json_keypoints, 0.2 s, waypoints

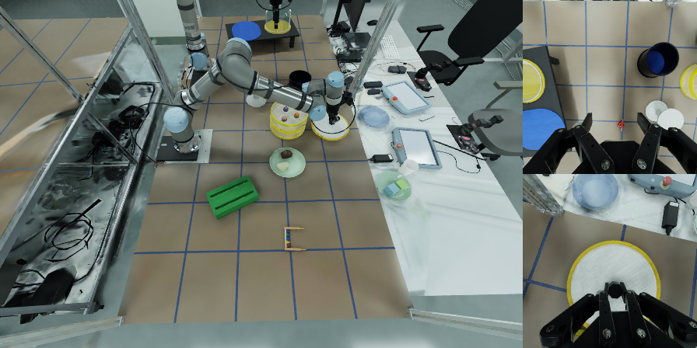R 847 -251 75, 24 6 -97, 25 -97 0, 28. L 524 314 331, 3 2 -100, 4 -100 -2, 88. Camera 424 -1125 998, 0 49 -87, 100 -1 -1
{"right": {"points": [817.9, -258.1, 191.6, 840.5, -227.4, 75.3, 852.7, -273.7, 75.3]}, "left": {"points": [521.3, 310.8, 450.9, 526.3, 259.8, 329.7, 522.5, 367.5, 332.2]}}

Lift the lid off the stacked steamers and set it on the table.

{"right": {"points": [815.9, -258.0, 173.1, 842.1, -240.8, 56.8, 847.2, -260.2, 56.9]}}
